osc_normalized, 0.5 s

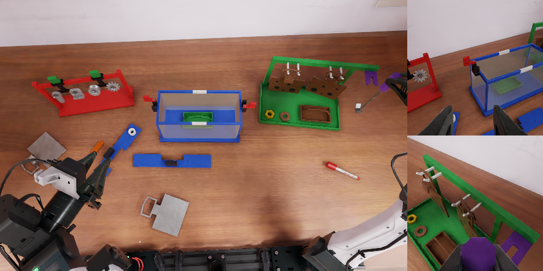R 412 -454 238, 72 53 -45, 59 -81 0, 20. L 232 249 248, 88 -44 -21, -45 -89 -1, 31. Camera 72 27 797, 35 -1 -94, -4 -100 0

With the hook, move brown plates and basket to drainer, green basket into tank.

[0.131, -0.032, -0.113, 0.009, 0.032, -0.012, 1.00, 0.000, 0.000, 0.000, 0.000, 0.000, 0.000, 0.33]
